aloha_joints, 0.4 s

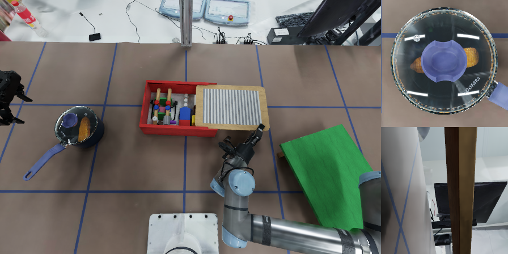R joints 11 -58 86 -153 31 80, 457 -327 85, 79 -61 1, -5 -5 100, 7. L joints -66 -91 -119 -84 -131 56, 456 530 238, 0 0 -100, -100 0 0, 76. Camera 188 -20 788, 36 -1 -93, 0 -100 1
[-1.144, -1.592, -2.069, -1.470, -2.287, 0.984, 0.87, 0.190, -1.012, 1.505, -2.676, 0.550, 1.402, 0.08]

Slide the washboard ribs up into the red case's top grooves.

[-1.144, -1.592, -2.069, -1.470, -2.287, 0.984, 0.87, 0.186, -1.008, 1.508, -2.662, 0.546, 1.389, 0.00]
